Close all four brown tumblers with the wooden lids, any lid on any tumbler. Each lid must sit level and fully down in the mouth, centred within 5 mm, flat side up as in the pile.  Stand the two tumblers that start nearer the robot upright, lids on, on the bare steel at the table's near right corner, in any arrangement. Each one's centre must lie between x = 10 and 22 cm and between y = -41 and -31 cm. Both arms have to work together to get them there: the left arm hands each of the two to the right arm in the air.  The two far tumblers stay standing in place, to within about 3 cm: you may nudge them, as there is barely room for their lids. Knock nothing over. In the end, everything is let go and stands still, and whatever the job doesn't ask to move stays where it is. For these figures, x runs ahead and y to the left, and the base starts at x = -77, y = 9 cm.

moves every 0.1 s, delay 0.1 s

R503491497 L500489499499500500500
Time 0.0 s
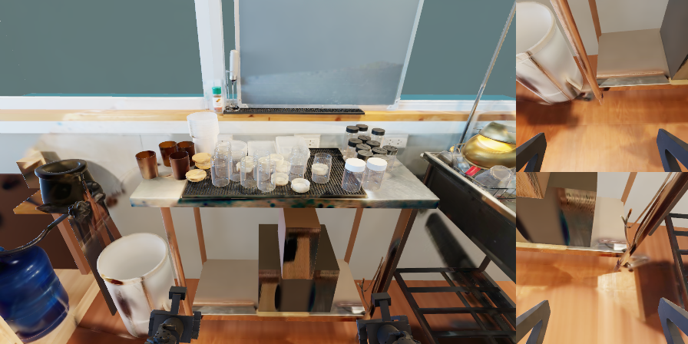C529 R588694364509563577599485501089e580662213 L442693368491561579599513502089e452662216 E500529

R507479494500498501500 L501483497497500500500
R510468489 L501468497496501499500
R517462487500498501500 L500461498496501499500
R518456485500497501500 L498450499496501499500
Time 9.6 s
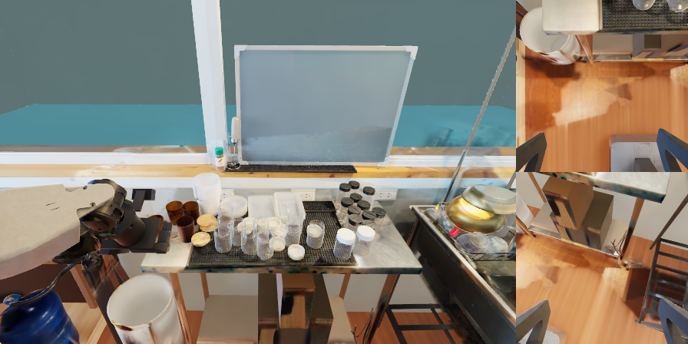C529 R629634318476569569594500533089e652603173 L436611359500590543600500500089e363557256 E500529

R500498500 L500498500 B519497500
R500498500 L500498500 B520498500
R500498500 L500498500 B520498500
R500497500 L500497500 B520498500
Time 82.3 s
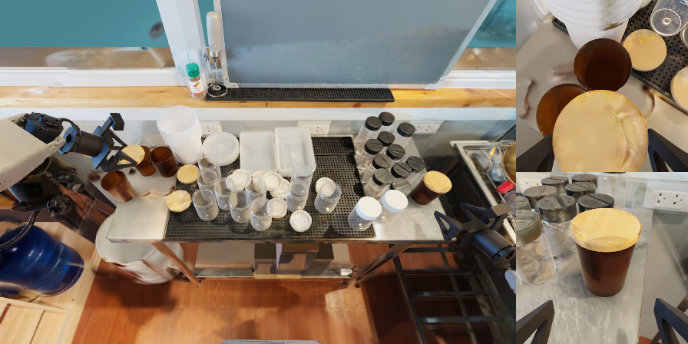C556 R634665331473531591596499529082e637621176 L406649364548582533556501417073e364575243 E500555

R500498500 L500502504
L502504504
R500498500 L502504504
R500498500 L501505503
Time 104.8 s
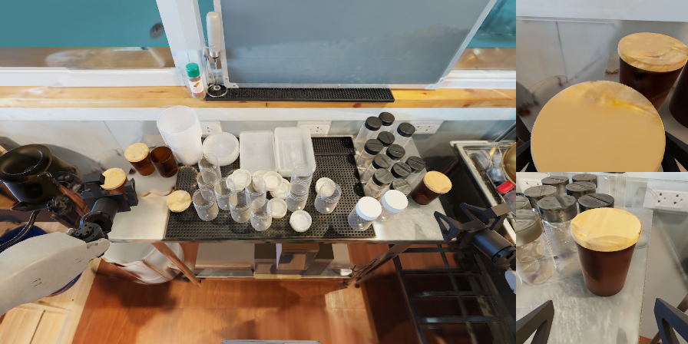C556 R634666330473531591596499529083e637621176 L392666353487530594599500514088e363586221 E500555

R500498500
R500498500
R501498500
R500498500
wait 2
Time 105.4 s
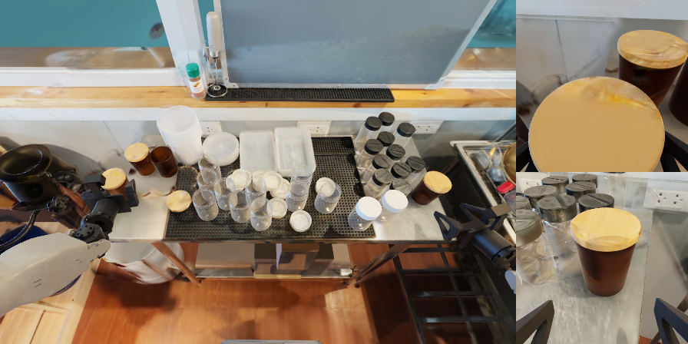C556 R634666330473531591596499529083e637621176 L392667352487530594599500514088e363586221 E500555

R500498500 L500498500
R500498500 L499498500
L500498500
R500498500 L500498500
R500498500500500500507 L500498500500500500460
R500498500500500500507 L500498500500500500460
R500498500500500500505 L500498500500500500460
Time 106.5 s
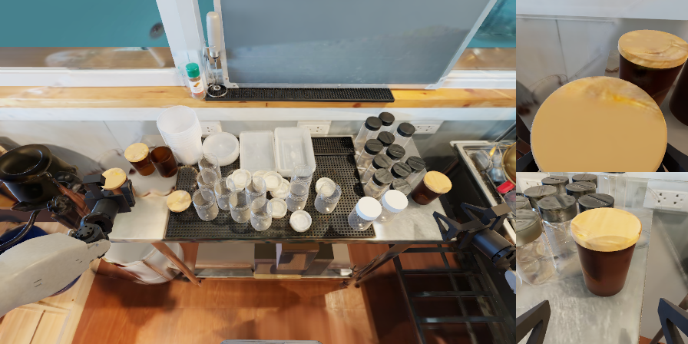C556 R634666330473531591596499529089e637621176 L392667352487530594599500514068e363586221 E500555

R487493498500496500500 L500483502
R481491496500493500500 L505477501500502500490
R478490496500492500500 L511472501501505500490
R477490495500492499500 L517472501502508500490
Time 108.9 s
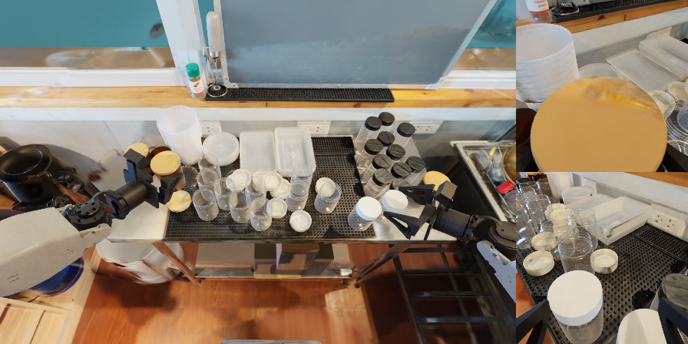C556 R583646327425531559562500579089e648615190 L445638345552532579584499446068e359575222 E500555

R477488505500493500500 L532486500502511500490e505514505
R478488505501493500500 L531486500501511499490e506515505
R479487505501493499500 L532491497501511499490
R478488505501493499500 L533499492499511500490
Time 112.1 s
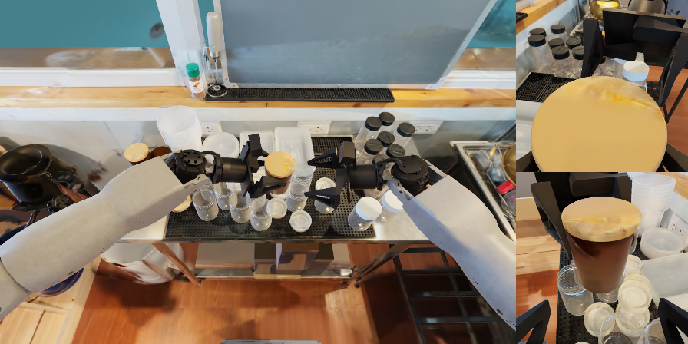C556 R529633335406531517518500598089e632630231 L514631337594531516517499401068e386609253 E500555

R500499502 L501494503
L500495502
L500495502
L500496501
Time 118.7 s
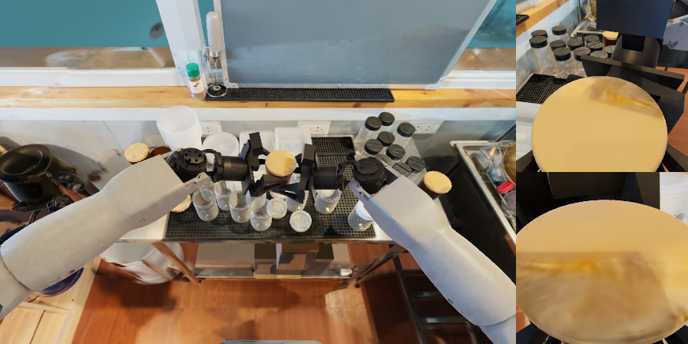C556 R510639338407531517518500598062e619636238 L514630339594531516517500402076e386609253 E500555

R500497501 L501499498
R500498500
R500498500
R500498500
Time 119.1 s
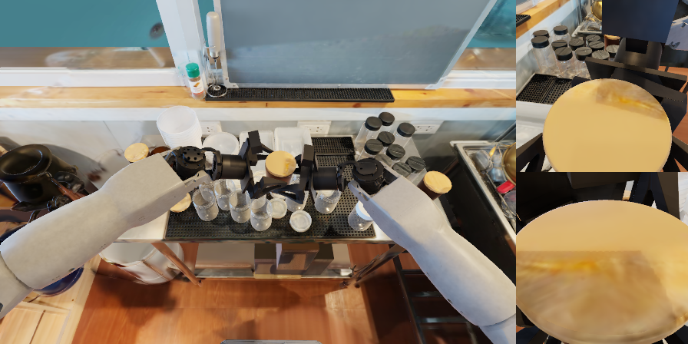C556 R510640338407532517518501598062e619636237 L514630339594531516517500401088e386608253 E500555

R508498498 L495497498
R517498497 L489495498
R525498496500502501490 L483493497
R532502496499504500490 L477493498
R531504493499505500490 L476495498
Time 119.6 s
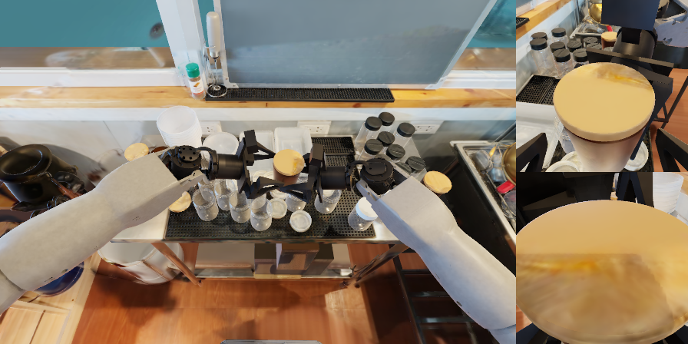C556 R516639338407531519520500598062e622635235 L511628338594530515516500401088e384606252 E500555

R530504493499506500490 L476498497
R530503493500506500490 L476501498499499503500
R530504494500506500490 L475503499499499504500
R530504494499506500490 L476503500500499505500
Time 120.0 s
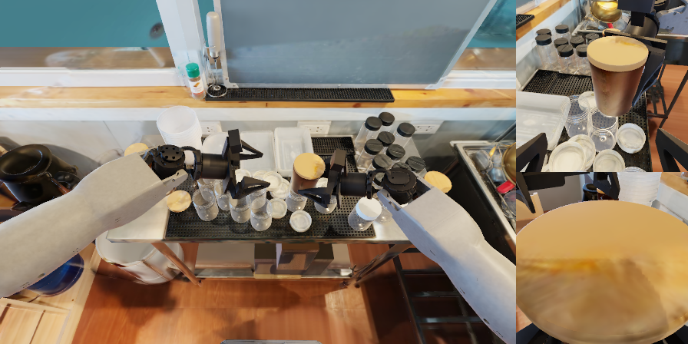C556 R528640337409531527528499596062e629633226 L503627337594532516516500401088e379602249 E500555

R530504494499507500490 L476504500499500505500
R530503494499507500490 L476504500499500505500
R529503493499507500490 L475504501500499505500
R529503493499507500490 L475505501500499505500e492491490
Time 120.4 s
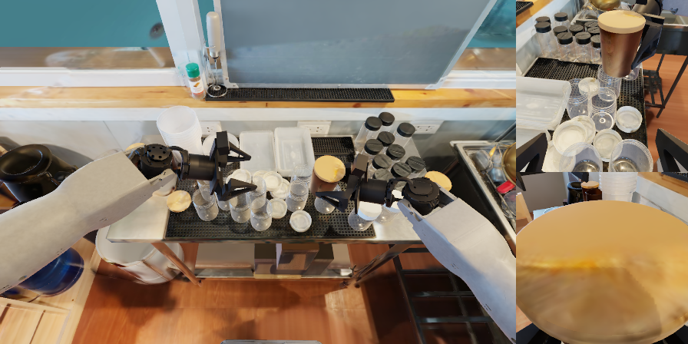C556 R540641336412531536538500593062e634630218 L495629336592537515516500401088e375598246 E500555

R529503493500506500490 L475505501499500505500e492491491
R529503493500506500490 L476507500499499505500
R530503494499507500490e507492475 L476510499498499506500
R529502493499508500490e506493475 L475508500499499506500
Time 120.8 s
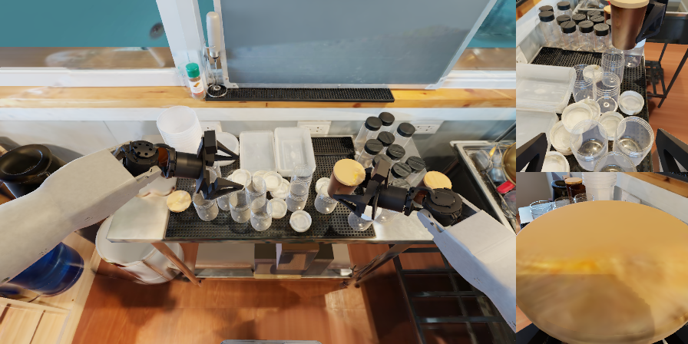C556 R552642335416531545547499588062e639627209 L488630337590542515516501401088e372595243 E500555

R528502493499508501490 L475507501499500505500
R526503491499507501490 L475507501499500505500
R529502493499507500490 L475507502499499506500
R530500494499507500490 L475506502500499506500
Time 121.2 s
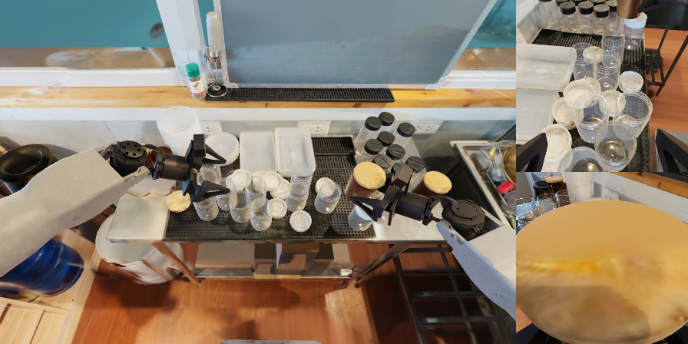C556 R564643333422531554557500582062e641625200 L479633336587548514516500401088e370592241 E500555

R529500494499507500490 L475505502500499506500
R528501494500508500490 L475505502499499506500
R528501493500508500490 L475506502499500506500
R528501493499508501490 L476506502499500506500
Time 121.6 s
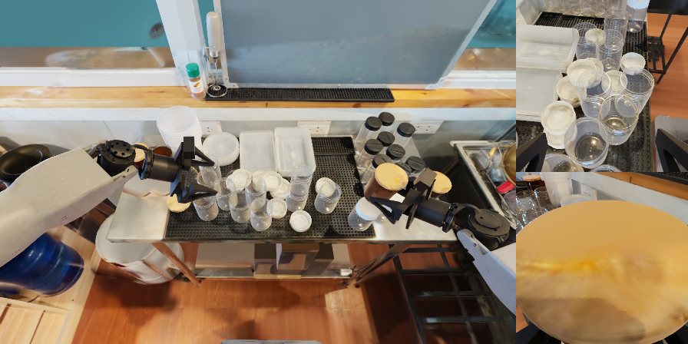C556 R576643332428531562566499576062e643622193 L471636336583554513516500401088e367588239 E500555

R528500493499508501490 L476505503500499505500
R528500494499508500490 L476505502500499505500
R527500494499509500490 L475506501499499506500
R527502494499509501490e491500480 L475507501499500506500
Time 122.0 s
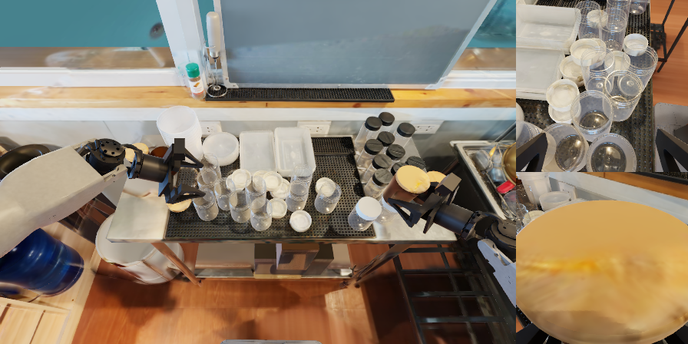C556 R588643331437532570574499567062e643620186 L463639337580559513516500401088e366586238 E500555

R527503494500509501490e489502480 L476506502499500506500
R527505495500509501490 L475506503500499506500
R528507495499509501490 L476505502500499506500
R529508497499509500490 L475506502499499506500e498496495
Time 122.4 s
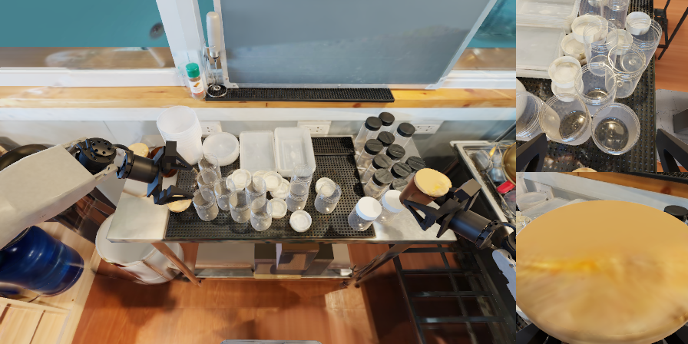C556 R599644329445531578582499558062e640620179 L456642337575565512515500401088e365583237 E500555

R529510498500510500490 L476506502499500506500e498497496
R525515498500510501490 L477508501499499506500
R523519499500510501490 L478511498498500506500
R518523500499509500490 L477509500499500506500
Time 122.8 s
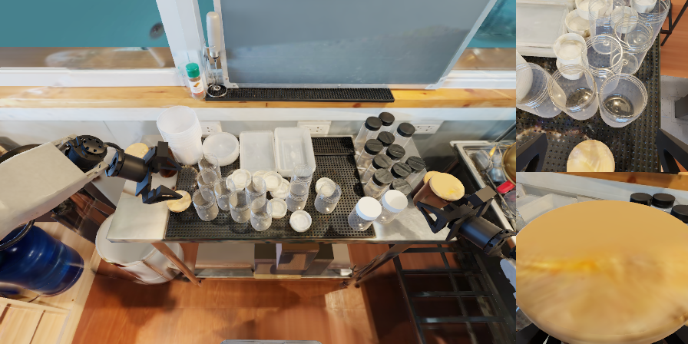C556 R610648329456531585589500546062e636622175 L448645338570570511515501401088e364582236 E500555

R514524502500508500490 L475508502500499506500
R511525503500507500490 L476508501499499506500
R509526504500506501490 L476508501499499506500
R509524505500506501490 L478508503500499505500
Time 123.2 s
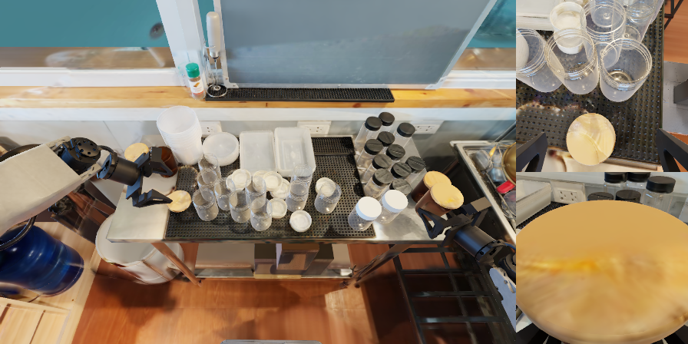C556 R616660329466532589593500536062e631625174 L440649338565575510515500401088e363581235 E500555

R508523505501506500490e483512504 L479508502500500505500
R505514503501503500490e487508502 L485505501500500504500
R501512502 L487507502500500503500
R500512501 L487509502500499503500
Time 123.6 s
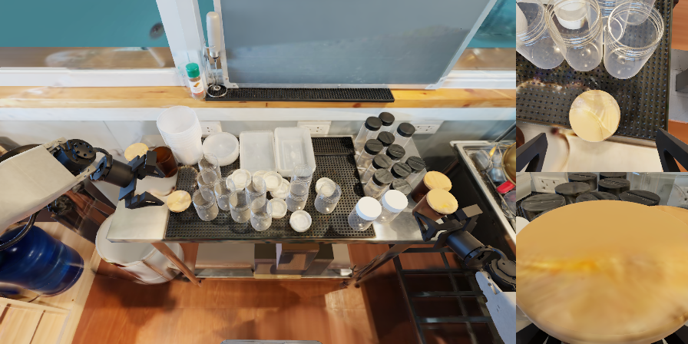C556 R619668331472532591596500529062e626630175 L434653338561579510516500401088e363581235 E500555

R501508501 L489509502500499503500
R500506500 L494508501
R499505500 L497508501500500502500
R499504501 L498509501
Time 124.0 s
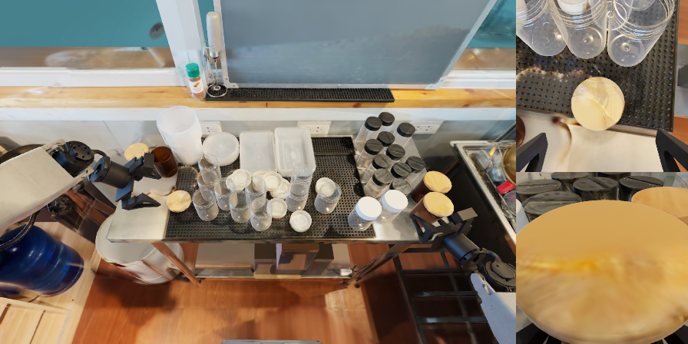C556 R620673331472531591596500529062e625631176 L430657339558581510516501401088e363582235 E500555

R498504501 L499507501
R498503500 L499506502
R499503500 L500506502
R499502500 L501508501
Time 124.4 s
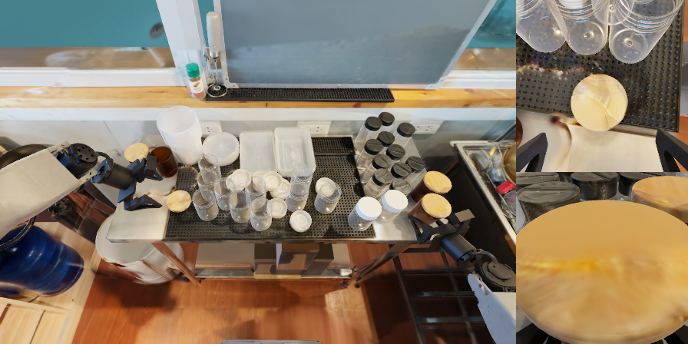C556 R619675331472531591596500529062e625631176 L430659339558581510516501401088e364583236 E500555

R499501500 L502506500
L500503499
L498501499
R498498500 L498500500
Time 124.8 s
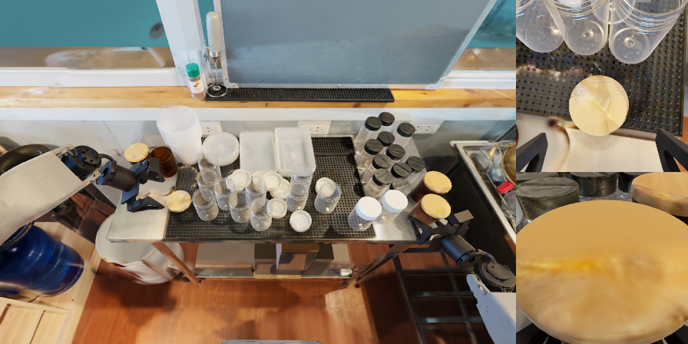C556 R619676331472531591596500529062e624631177 L431661339558581510516501401088e365584236 E500555

R498498500 L498500500
R499499500 L498500500
hold
hold
R500498500
R499498500
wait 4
R500498500500501500523 L502502501500500500493
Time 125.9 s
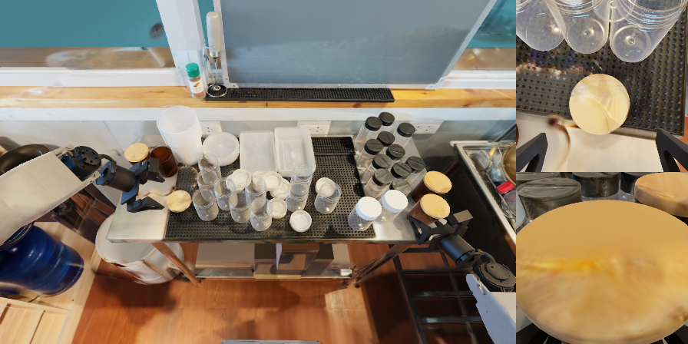C556 R619676331472531591595500530062e624632177 L431661339557581510516501401088e365584236 E500555

R500498500500501500523 L504507501500500500493
R500499499499500500521 L507511501500500500495
L510513501
R503495492 L511513502
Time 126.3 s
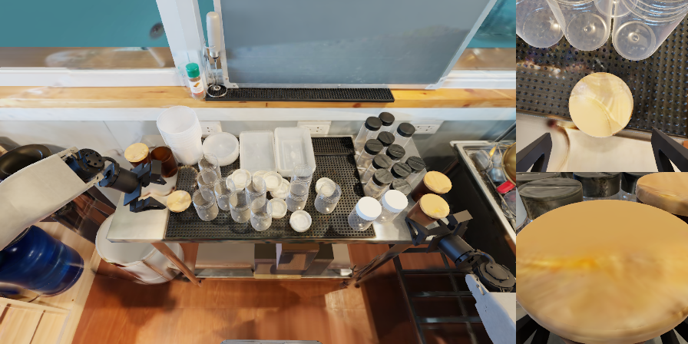C556 R619676331472531591595500530083e624631176 L432665340557582510517501401080e366586237 E500555

R505493483501499500500 L511512502
R507492476 L510512502
R508495473 L510513501500500500500
R508493474 L509512502
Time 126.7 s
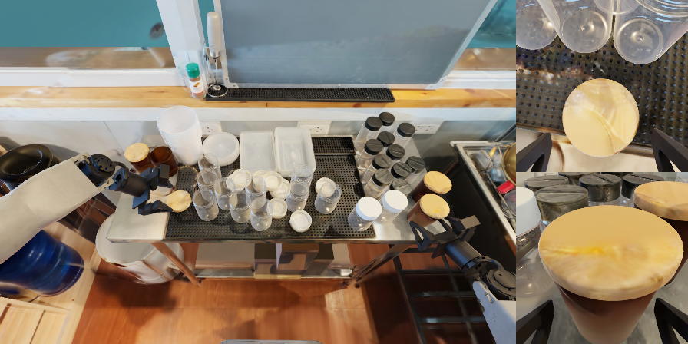C556 R620673326471530591595499530083e625629171 L435670340557582511517501401080e368590239 E500555

R506490476 L510510501
R504492485 L506505501
R503492488 L504503501
R504489489 L503502501
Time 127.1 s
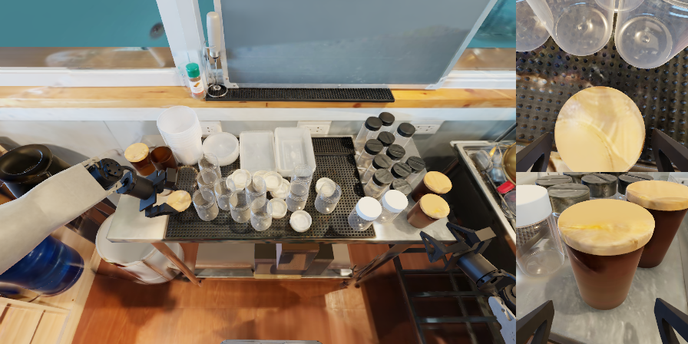C556 R622671318471531591595500530083e625625164 L437674341557582511517501401080e370593240 E500555

R504487489 L504502501
R503492490 L504501500
R501494492e494498492 L503500500
R501493494e492499493 L502499500
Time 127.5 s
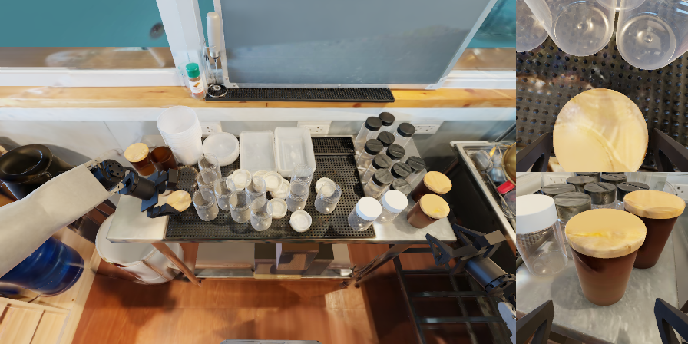C556 R623667314470530591595499531083e625623161 L438676341557582511517501401080e370593240 E500555

R504492495 L501498500
R501493494 L501498500
R501494492 L501498500
R502494494 L501498500
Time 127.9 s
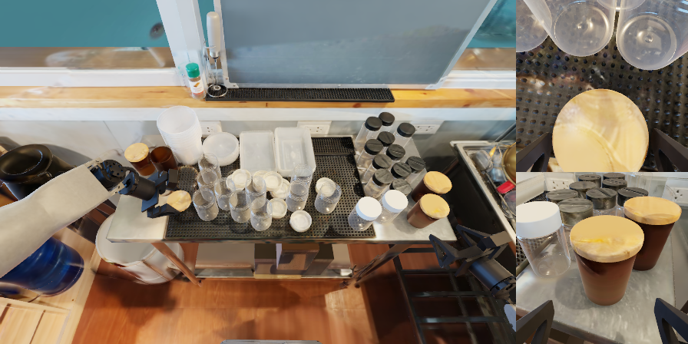C556 R624665313471530591595499531083e624623159 L438676341557582511517501401080e370593240 E500555

R501497496e493501496 L500498500
R500499498e493502498 L500498500
L500498500
R501498500 L500498500
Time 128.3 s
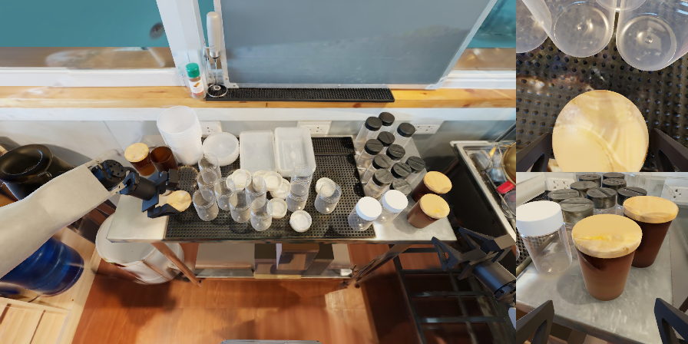C556 R624664312471530591595500530083e623623158 L438676341557582511517501401080e370593240 E500555

R501497500 L500498500
R500498500 L500498500
R500498500 L500498500
R500498500 L500498500
R500498500 L500498500
R500498500 L500498500
R500498500 L500498500
R500498500 L500498500
R500498500 L500498500
R500498500 L500498500500500500460
R500498500 L500498500500500500460
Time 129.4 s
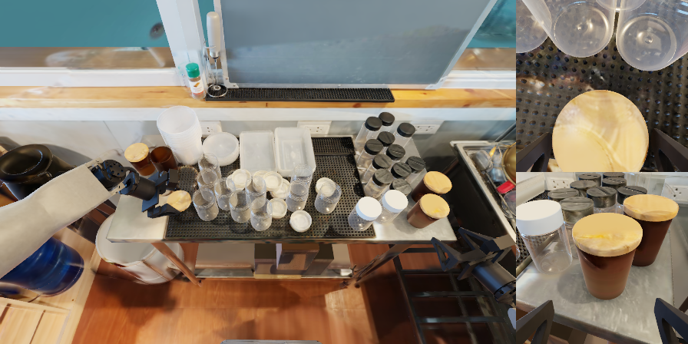C556 R624664311471530591595500530083e622623157 L438676341557582511517501401076e370593240 E500555

R500498500 L500498500500500500460
R500497500 L500498500500500500460
R500498500 L500498500500500500460
R500498500 L499489502
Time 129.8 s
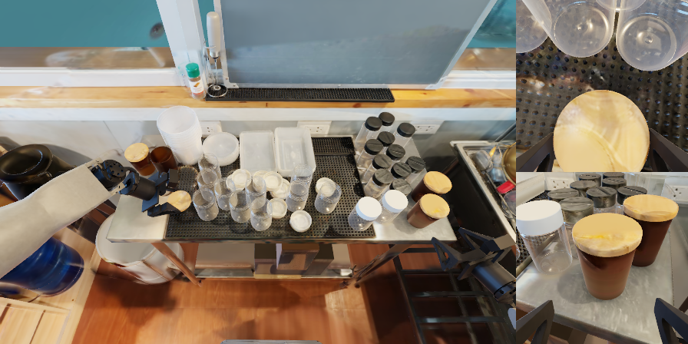C556 R624664311471530591595500530083e622623157 L438676341557582511517501401073e370593240 E500555

L498480504
L493471509
L487464515
L481460523
L479460524
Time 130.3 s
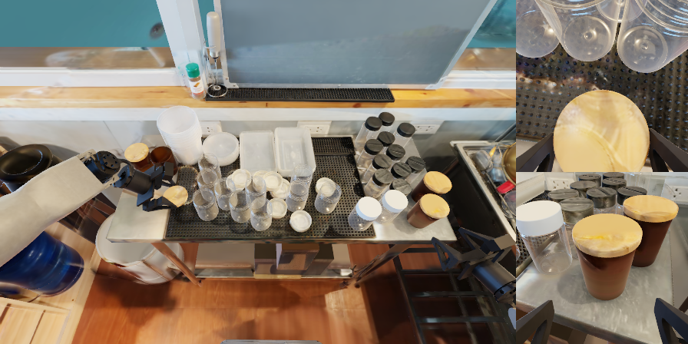C556 R624664311471530591595500530083e622623157 L436666344557582509515500401073e369590241 E500555

L480466522
L480471520
L481474519
R500498500 L482475519
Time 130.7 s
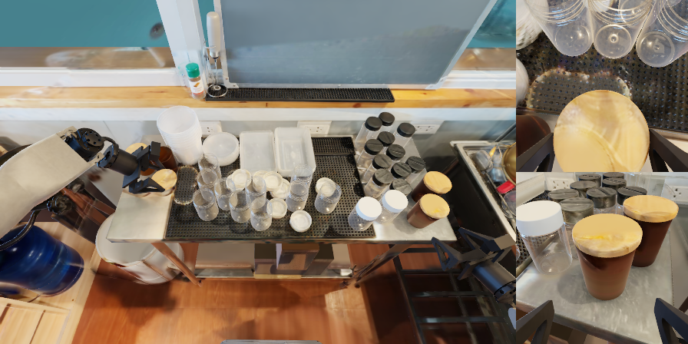C556 R624664311471530591595500530083e622623157 L430657350557582509516500401073e368587244 E500555

L482476521
L482475522
R500498500 L483479523
L485483522
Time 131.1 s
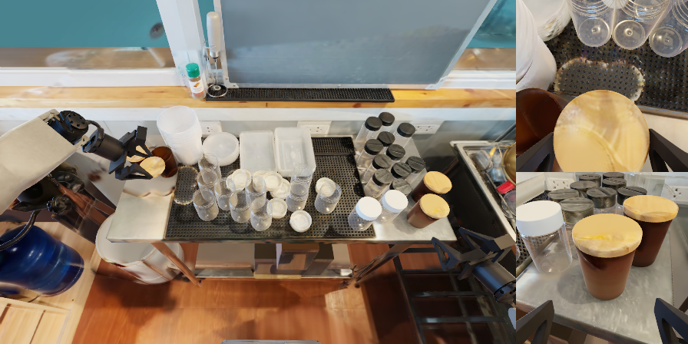C556 R624664311471530591595500530083e622623157 L421649357557582509517500401073e369586247 E500555

L490488516
L494495514
L494500513
L496502514
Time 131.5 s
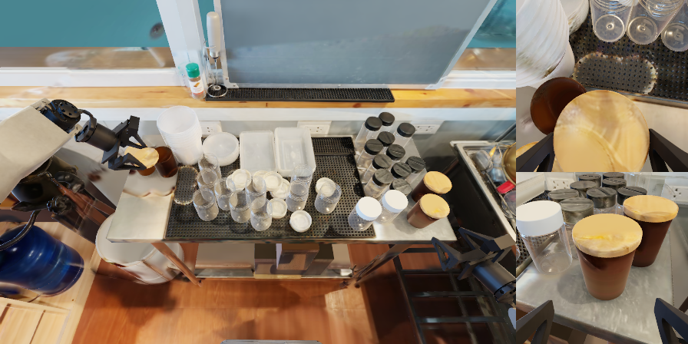C556 R624664311471530591595500530083e622623157 L417648362556582510517500401073e371586250 E500555

L498499510
R500498500 L500500506
L501502504
L501504503
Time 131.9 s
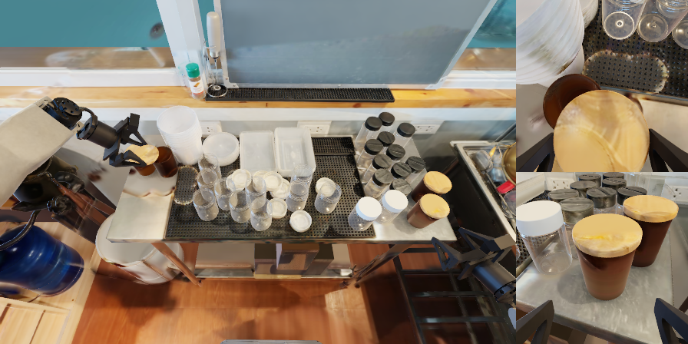C556 R624664311471530591595500530083e622623157 L416650365557582511517501401073e373588253 E500555

L501504503
L501504503
L501503503e504505501
L501500502e503504501
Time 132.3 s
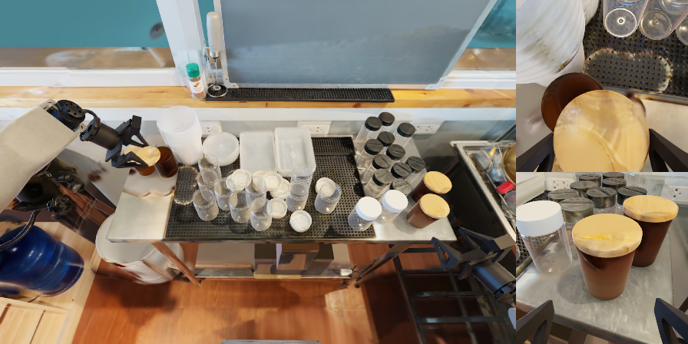C556 R624664311471530591595500530083e622623157 L416652366556582511517501401073e374589254 E500555

L502499500
hold
hold
L500498500
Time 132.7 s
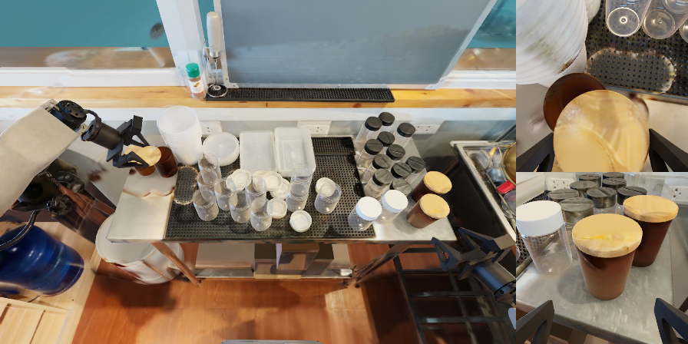C556 R624664311471530591595500530083e622623157 L417652367557582511517501401073e375590255 E500555

L500498500
L500498500
L500498500
R500498500 L500498500
L500498500
hold
R500498500 L500498500
hold
L503500506498499502490
R500498500 L506501512496499505490
L508501515497500505490
R500498501 L511497516499500503490
R500498501 L508499511
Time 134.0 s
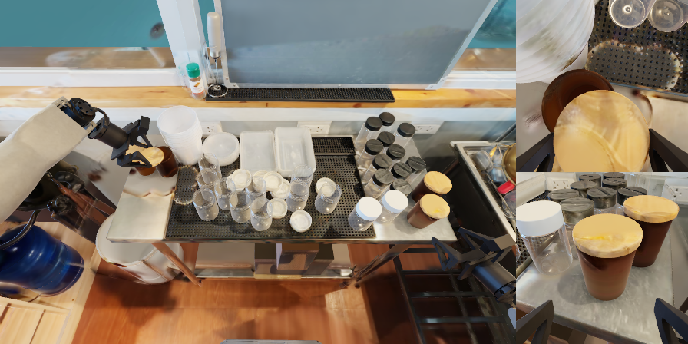C556 R624664311471530591595500530083e622623157 L418655369552585507517497402073e378592259 E500555

L505500508
R500498500 L503502505
R500498500 L503502506
L504500506
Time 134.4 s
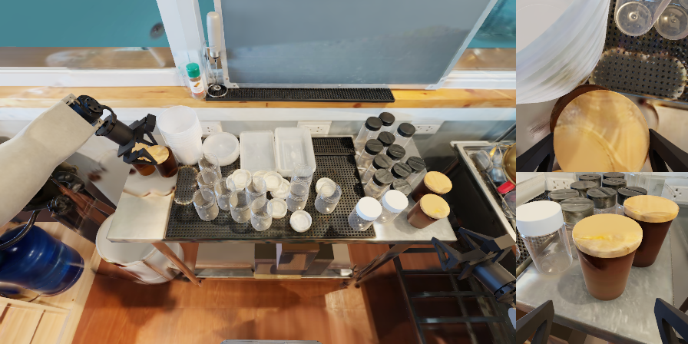C556 R624664311471530591595500530083e622623157 L421656372552585506517497402073e380593262 E500555

R500498500 L503501505
R500498500 L502502503502500499490
R500498500 L500504503503500498490
R501498500 L500503502503500497490
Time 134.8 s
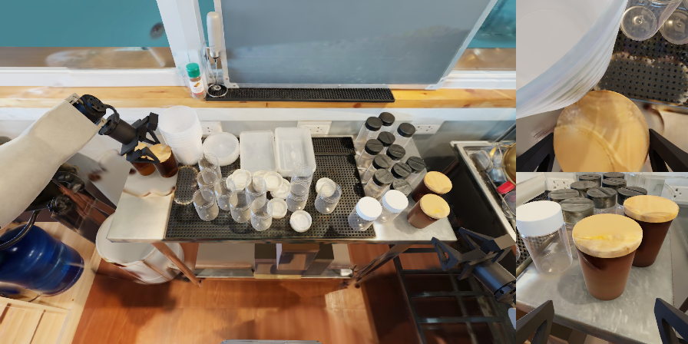C556 R624664311471530591595500530083e622623157 L422657373552585508517498402073e381594262 E500555

R500498500 L500505499502500497490
L501503500502500497490
L500502501502500497490
hold
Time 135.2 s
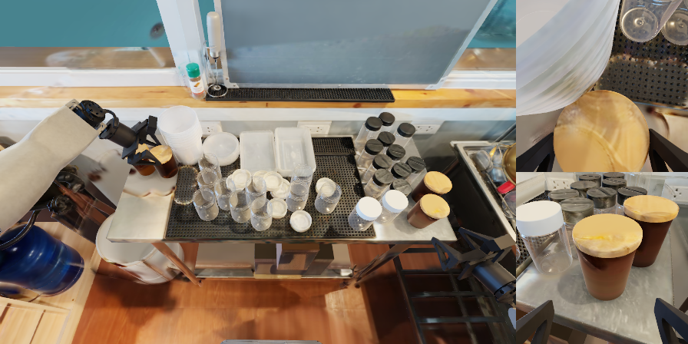C556 R624664311471530591595500530083e622623157 L422659373556582510517500401073e381595262 E500555

R500498500
hold
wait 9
L499498500
L499498500500500500515
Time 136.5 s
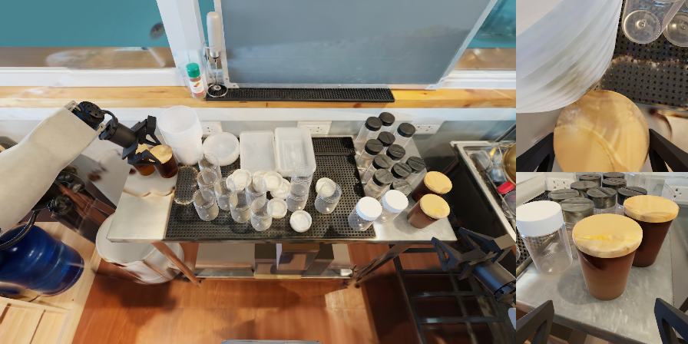C556 R624664311471530591595500530083e622623157 L422659374557581511517501401073e381595261 E500555

L499498500500500500515
L500498500500500501514
L501497500
L500496500
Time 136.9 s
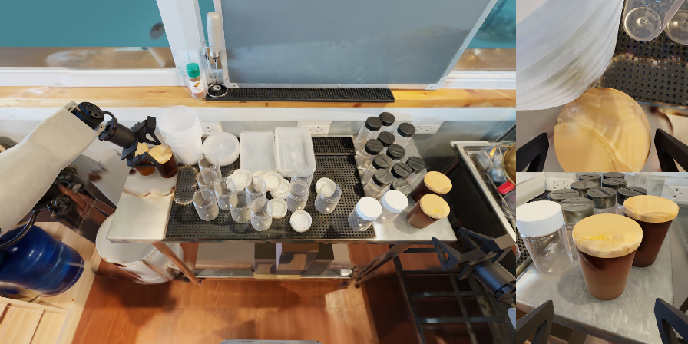C556 R624664311471530591595500530083e622623157 L422659374556582511517501402086e381595261 E500555

L500496500
L500497500
L499490501
L498483501499499499500
R500498500 L496475500
R500498500 L491469500
R500498500 L484462500
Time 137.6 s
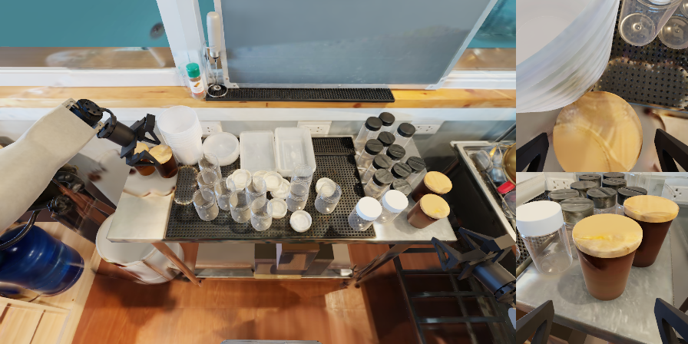C556 R624664311471530591595500530083e622623157 L421654373557582509517499402086e380593261 E500555

L481460499
R500498500 L480463498
R500498500 L481466497
L484473497
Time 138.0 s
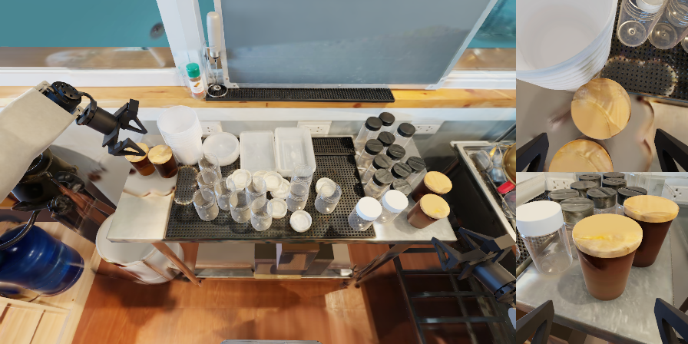C556 R624664311471530591595500530083e622623157 L415643372557582510518500402086e376588259 E500555

L487477498
R500498500 L493486499
L498492500
R500498501 L501496500
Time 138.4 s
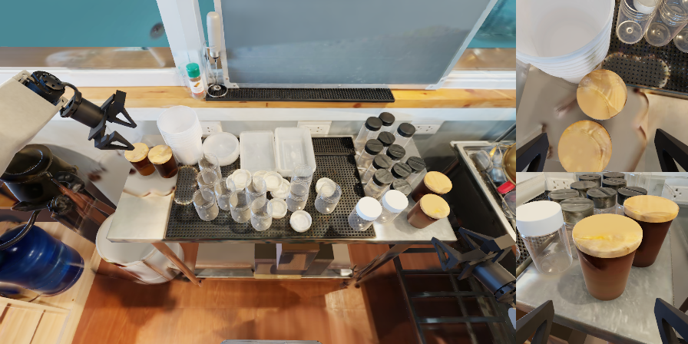C556 R624664311471530591595500530083e622623157 L411637372557582510518500402086e374585258 E500555

R500498501 L500496500
L500496500
R500498500 L500496500
R501498500 L501497500
